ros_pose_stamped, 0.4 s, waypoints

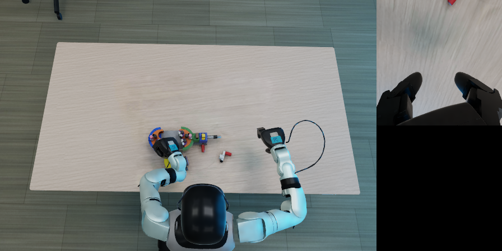R 320 -264 147, 1 1 -100, 90 44 1, 49, tips -13 52 128, -14 110 126, -47 42 56. L 295 172 48, -7 50 -86, 99 10 -2, 0, tips 8 77 122, 8 83 125, 46 40 54. Camera 59 57 1200, 30 0 -95, 3 -100 1
right_pose: {position: {x: 0.3201, y: -0.2644, z: 0.1466}, orientation: {x: 0.529, y: 0.849, z: 0.007, w: 0.000}}
right_gripper: {position: 0.0487}
right_thumb: {thumb_x: -0.0131, thumb_y: 0.0524, thumb_z: 0.1277}
right_index: {index_x: -0.0135, index_y: 0.1097, index_z: 0.1260}
right_middle: {middle_x: -0.0469, middle_y: 0.0423, middle_z: 0.0557}
left_pose: {position: {x: 0.2955, y: 0.1715, z: 0.0479}, orientation: {x: -0.648, y: -0.715, z: -0.167, w: 0.200}}
left_gripper: {position: 0.0000}
left_thumb: {thumb_x: 0.0080, thumb_y: 0.0770, thumb_z: 0.1223}
left_index: {index_x: 0.0075, index_y: 0.0835, index_z: 0.1246}
left_middle: {middle_x: 0.0458, middle_y: 0.0396, middle_z: 0.0542}

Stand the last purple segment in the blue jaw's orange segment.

right_pose: {position: {x: 0.3202, y: -0.2644, z: 0.1467}, orientation: {x: 0.529, y: 0.849, z: 0.007, w: 0.001}}
right_gripper: {position: 0.0541}
right_thumb: {thumb_x: -0.0130, thumb_y: 0.0529, thumb_z: 0.1277}
right_index: {index_x: -0.0134, index_y: 0.1093, index_z: 0.1260}
right_middle: {middle_x: -0.0469, middle_y: 0.0423, middle_z: 0.0556}
left_pose: {position: {x: 0.2998, y: 0.1631, z: 0.0893}, orientation: {x: -0.657, y: -0.708, z: -0.178, w: 0.188}}
left_thumb: {thumb_x: 0.0080, thumb_y: 0.0771, thumb_z: 0.1223}
left_index: {index_x: 0.0076, index_y: 0.0835, index_z: 0.1246}
